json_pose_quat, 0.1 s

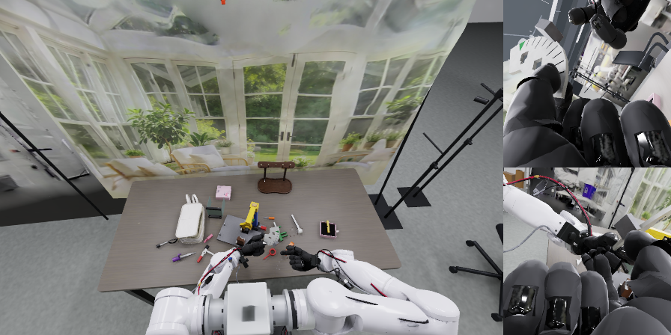R 253 -164 264, 48 80 37, 14 -48 86, 31, tips -20 -130 207, -8 -164 200, -10 -118 108, 4 -116 106, 15 -113 97. L 314 -88 244, -7 -59 81, 51 -72 -47, 2, tips -3 151 192, 1 148 175, -8 128 111, 4 125 96, 20 119 86. Camera -103 -8 1268, 65 -3 -76, -5 -100 -1
{"right": {"position": [0.253, -0.164, 0.264], "rotation": [0.066, 0.248, 0.505, 0.824], "gripper": 0.031, "thumb": [-0.020, -0.130, 0.207], "index": [-0.008, -0.164, 0.200], "middle": [-0.010, -0.118, 0.108], "ring": [0.004, -0.116, 0.106], "little": [0.015, -0.113, 0.097]}, "left": {"position": [0.314, -0.088, 0.244], "rotation": [0.242, 0.114, 0.288, -0.919], "gripper": 0.002, "thumb": [-0.003, 0.151, 0.192], "index": [0.001, 0.148, 0.175], "middle": [-0.008, 0.128, 0.111], "ring": [0.004, 0.125, 0.096], "little": [0.020, 0.119, 0.086]}}

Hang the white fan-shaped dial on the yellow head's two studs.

{"right": {"position": [0.251, -0.165, 0.263], "rotation": [0.065, 0.250, 0.504, 0.824], "gripper": 0.033, "index": [-0.008, -0.163, 0.200], "ring": [0.004, -0.116, 0.107], "little": [0.015, -0.113, 0.096]}, "left": {"gripper": 0.000}}
